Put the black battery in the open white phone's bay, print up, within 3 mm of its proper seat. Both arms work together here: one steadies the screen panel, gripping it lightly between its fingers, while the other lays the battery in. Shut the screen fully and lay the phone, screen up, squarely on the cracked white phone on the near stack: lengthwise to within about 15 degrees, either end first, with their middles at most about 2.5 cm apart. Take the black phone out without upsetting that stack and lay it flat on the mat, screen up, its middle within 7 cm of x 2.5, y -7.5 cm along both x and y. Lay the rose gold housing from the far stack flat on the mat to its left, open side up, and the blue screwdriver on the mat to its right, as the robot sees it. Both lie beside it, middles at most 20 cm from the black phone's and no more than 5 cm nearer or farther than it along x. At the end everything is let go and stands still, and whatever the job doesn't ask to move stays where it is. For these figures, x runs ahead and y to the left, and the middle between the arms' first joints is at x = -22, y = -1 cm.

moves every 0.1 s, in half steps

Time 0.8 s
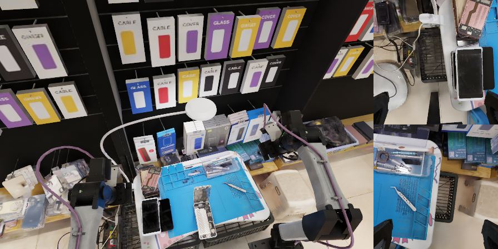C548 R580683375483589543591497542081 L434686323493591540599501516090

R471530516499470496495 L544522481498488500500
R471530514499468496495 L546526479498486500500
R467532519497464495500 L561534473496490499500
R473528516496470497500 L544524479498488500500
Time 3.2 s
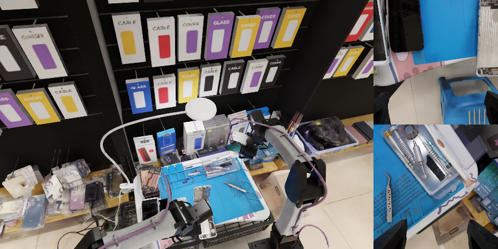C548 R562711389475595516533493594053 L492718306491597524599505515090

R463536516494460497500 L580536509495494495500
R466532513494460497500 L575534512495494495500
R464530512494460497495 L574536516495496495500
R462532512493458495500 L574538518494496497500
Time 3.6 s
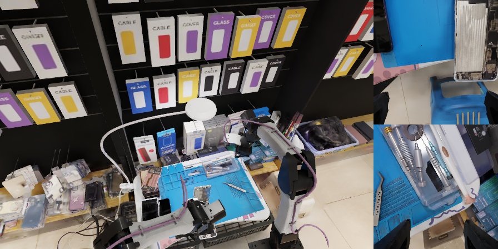C548 R558717394476596511516493599046 L504725309492597522599504516090

R466532509493460495500 L566536517494498497500
R469536505491460494500 L568536519494498497500
R471538502489460494500 L566538519494498499500
R473536502489462494500 L564536518494498499500
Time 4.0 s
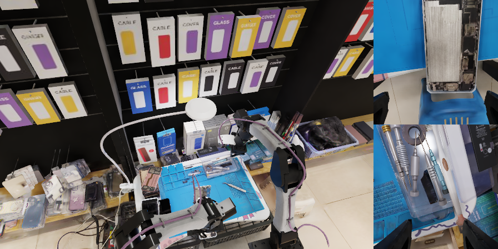C548 R554721397476597507500493600045 L514731312494598520599503516090

R471540502489460492491 L541526509494498501500
R474540500489460492491 L516512501
R476536498489462490495 L501500494
R485526492489472492500 L499498494
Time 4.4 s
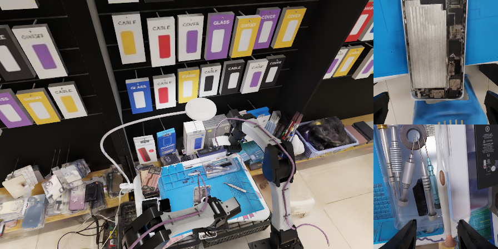C548 R549728401479598501481495598037 L519735314494598519599503516090

R490522486489476492495 L497498495
R492520487489478492495 L497498495
R492522489489478492500 L497500495
R492524487487480492500 L493502495
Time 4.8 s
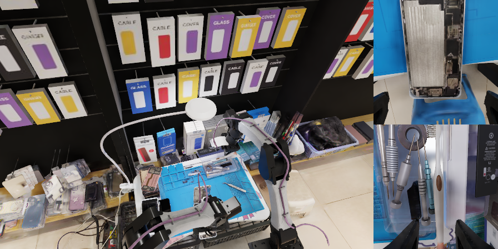C548 R548730403481598499473495596032 L519734314495598518599502516090

R492524485487480494500 L493504495
R492522485487482494500 L495504495
R492520485487482494500
R495518481489486494500
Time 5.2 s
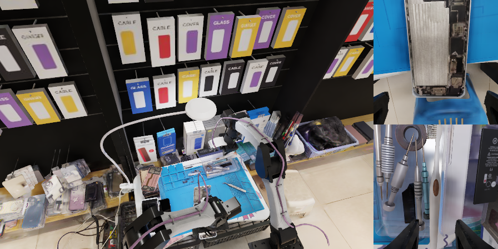C548 R546732404482598497467496594032 L519734313493598517598504517090

R500514478489488494500
R502510474489492494500
R504510476488494496500
R502510476488494496500
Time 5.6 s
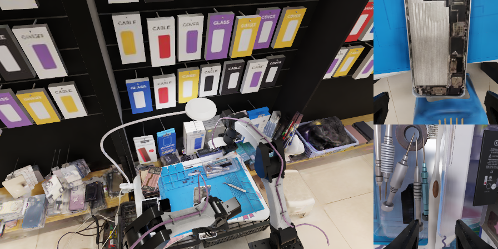C548 R546732404483598497464497593032 L519734313493598517598504517090

R502510476488494496500
R501510480488496496500
R500508486492498497500
R501502492
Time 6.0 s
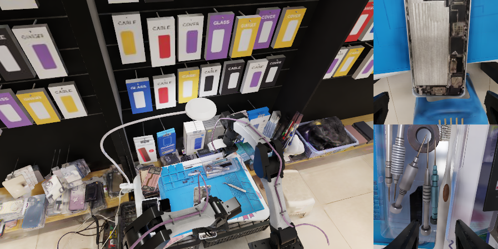C548 R546734401485598492462502593032 L519734313493598517598504517090

hold
hold
hold
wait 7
L501520504494500497500
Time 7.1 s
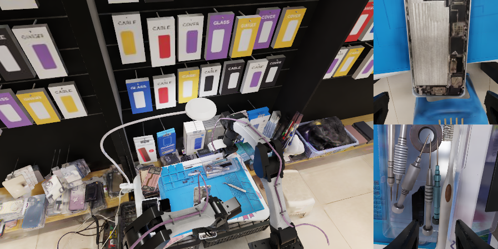C548 R546734401485598491462503593032 L519734313493598517599504517090

L501536508490500496500
L501536506490500498500
L495540507490500500500
L495536505492502499500
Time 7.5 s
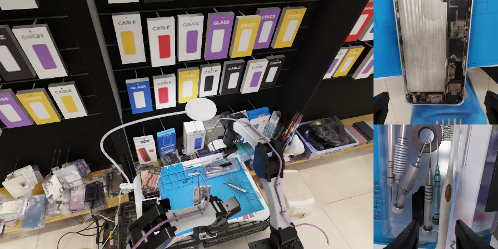C548 R546734401485598491462503593032 L520739314494599513598504518090

L495530503494502499500
L494528501
L494524501
L494524501
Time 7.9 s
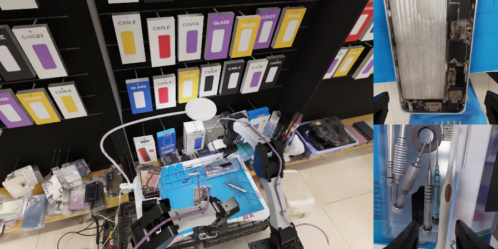C548 R546734401485598491462503593032 L520742314495599512598503518090

L491524503
L491524503
L491526503
L491520503
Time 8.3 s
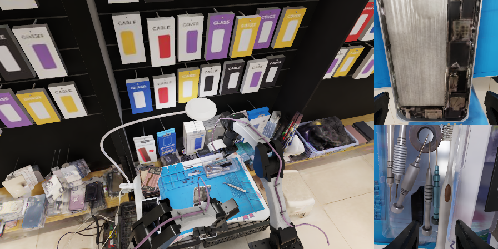C548 R546734401485598491462502593032 L520746314495599512598503518090

L491514503
L489508502
L490506500
L490504500498502502494
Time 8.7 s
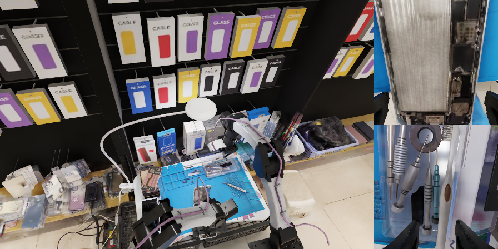C548 R546733401485598492462502593032 L519747314494599511598504517088

L496502499498502500494
L498500500498502500488
L500498500500500500488
L500498500500500500488
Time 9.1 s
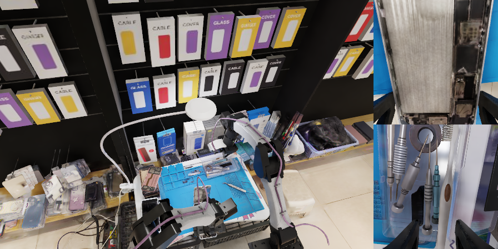C548 R546733401485598492462502593032 L519747314494599511599504516076

L500498500500500500488
L500498500500500500494
L500498500500500500494
L500498500500500500494
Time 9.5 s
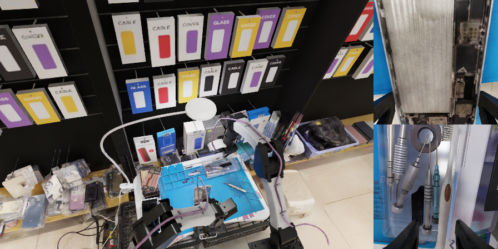C548 R546733401485598492462502593032 L519747314494599511599504516076

L500498500500500500504
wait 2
L501494508
L501490518
L503490535
L506492552
L513494559
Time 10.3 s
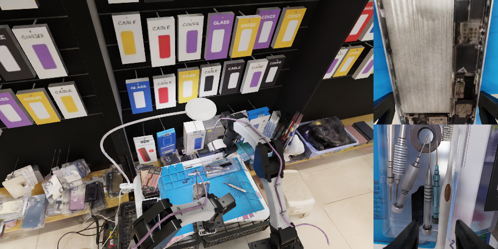C548 R546733401485598492462502593032 L519747318494599509598504517076

L513496557
L512494540
L509494534
L507494530
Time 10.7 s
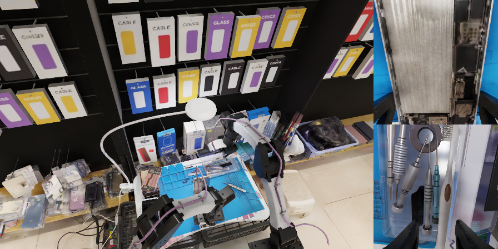C548 R546733401485598492462502593032 L520747325494599509598504517076

L509494530
L509496530
L508496524
L509498522
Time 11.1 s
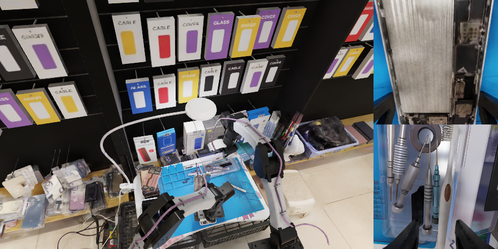C548 R546733401485598492462502593032 L520747329494599509599504517076

L509502522
L508506524
L507504519
L506504513
